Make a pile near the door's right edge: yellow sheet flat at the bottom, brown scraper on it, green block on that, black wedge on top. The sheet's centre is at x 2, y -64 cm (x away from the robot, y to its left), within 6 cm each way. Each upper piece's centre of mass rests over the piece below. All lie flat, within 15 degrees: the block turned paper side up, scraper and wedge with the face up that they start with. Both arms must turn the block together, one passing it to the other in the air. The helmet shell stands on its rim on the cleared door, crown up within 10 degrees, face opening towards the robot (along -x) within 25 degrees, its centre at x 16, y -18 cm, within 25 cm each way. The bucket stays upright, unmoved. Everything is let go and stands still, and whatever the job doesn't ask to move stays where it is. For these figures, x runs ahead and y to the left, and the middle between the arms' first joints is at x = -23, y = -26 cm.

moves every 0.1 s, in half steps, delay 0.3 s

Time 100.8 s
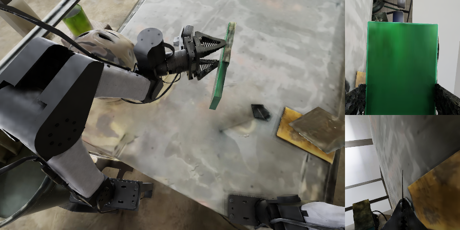C568 R616620284475538589504592461001 L528592332598500518499400501074

hold
R503508499
R503514499
R503530499
R501544498
R498558499
R495564497
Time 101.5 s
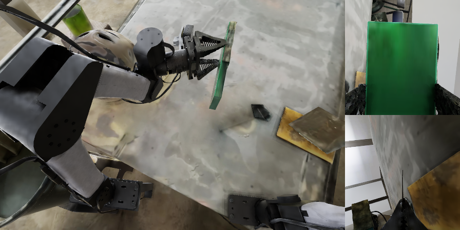C568 R617620284475539589505592462001 L528592332598499518499400501074

R494558499498500504526
R496552498499500502526
R496544498499500502517
R496542498
